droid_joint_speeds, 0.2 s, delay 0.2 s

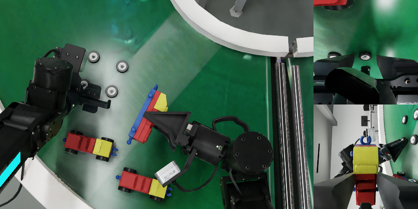R joints 20 131 73 58 -59 -92, 452 63 136, 20 98 0, 0 0 -100, 31. L joints -2 123 78 -12 1 0, 512 237 12, 56 -2 -83, 3 100 0, 45. Camera 328 19 750, 24 6 -97, 24 -97 0

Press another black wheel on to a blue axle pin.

[0.00, 0.00, 0.00, 0.00, 0.00, 0.00, 0.80, 0.00, 0.00, 0.00, 0.00, 0.00, 0.00, 0.84]
